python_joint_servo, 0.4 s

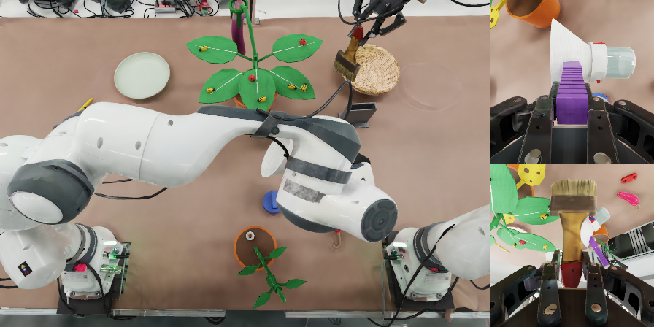R joints 28 9 -20 -88 38 75 59, 476 -258 451, -45 48 -75, -73 -69 -1, 31. L joints -52 36 -50 -80 56 85 -80, 172 -118 310, 53 16 -83, -32 -87 -38, 23. Camera -84 17 1053, 35 1 -94, 0 -100 -1
right.servo_j([0.493, 0.157, -0.346, -1.533, 0.670, 1.315, 1.030])
right.gripper.move(0.031)
left.servo_j([-0.915, 0.623, -0.879, -1.391, 0.979, 1.492, -1.392])
left.gripper.move(0.023)

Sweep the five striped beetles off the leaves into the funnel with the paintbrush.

right.servo_j([0.567, -0.006, -0.294, -1.758, 0.757, 1.613, 1.310])
right.gripper.move(0.000)
left.servo_j([-1.125, 0.790, -0.768, -1.209, 1.148, 1.332, -1.238])
left.gripper.move(0.000)
